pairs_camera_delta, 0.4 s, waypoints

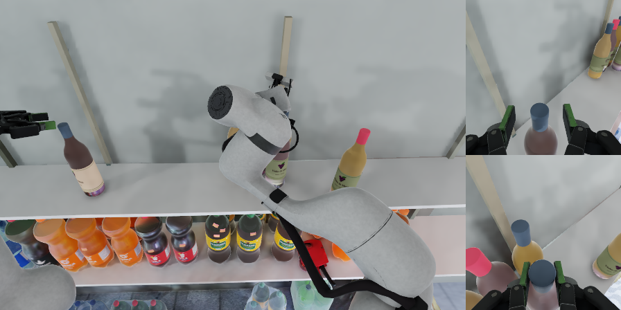R 156 -108 783, 53 -1 85, 78 39 -49, 29. L -540 -100 730, 66 -21 72, 72 43 -54, 60. Camera 710, -1 -77 -64

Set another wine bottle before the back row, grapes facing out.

R: position x=-17 y=+1 z=+16 rotation rx=+0.0 ry=-0.2 rz=+0.4 grip=-29 | L: position x=+14 y=+14 z=+31 rotation rx=-3.4 ry=-2.5 rz=+2.7 grip=+1
